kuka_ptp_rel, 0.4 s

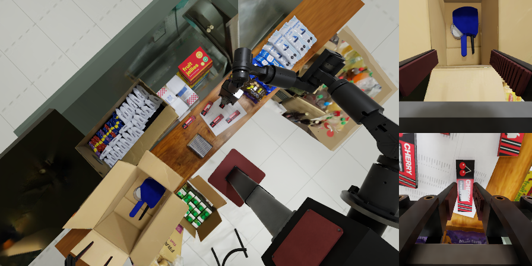R joints -52 57 81 -82 51 108 -61, 533 -316 18, 0 -1 -100, 100 6 0, 25. L joints 19 40 -84 -60 -76 124 60, 529 508 291, 1 -35 -94, -100 -4 0, 82. Camera 502 -50 980, 3 -4 -100, -77 -63 0

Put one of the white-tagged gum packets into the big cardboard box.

R: PTP_REL {A1 3.98, A2 -0.71, A3 1.18, A4 -1.84, A5 1.61, A6 5.82, A7 1.93}
R: GRIP(16.4)
L: GRIP(85.6)
